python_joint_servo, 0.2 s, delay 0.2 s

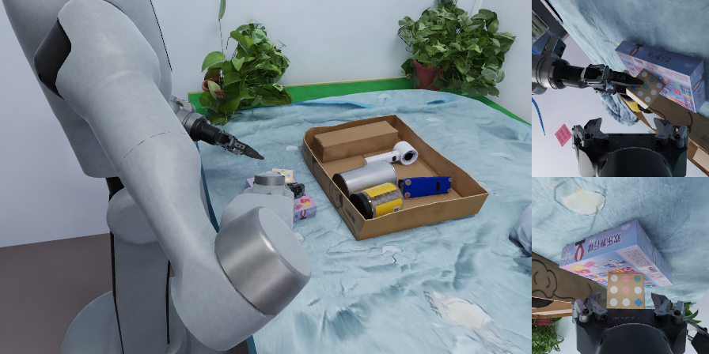R joints -20 31 -69 114 -136 1 -1, 337 6 67, 32 80 -50, -93 37 0, 81. L joints 106 -36 3 -125 120 22 3, 293 54 134, 76 -61 -21, 35 66 -66, 86. Camera 89 -745 679, 22 77 -60, 97 -26 1
right.servo_j([-0.353, 0.542, -1.207, 1.998, -2.365, 0.014, -0.009])
right.gripper.move(0.081)
left.servo_j([1.851, -0.636, 0.058, -2.187, 2.097, 0.389, 0.059])
left.gripper.move(0.086)

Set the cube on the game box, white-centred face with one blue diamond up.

right.servo_j([-0.353, 0.555, -1.204, 1.986, -2.358, 0.014, -0.006])
right.gripper.move(0.034)
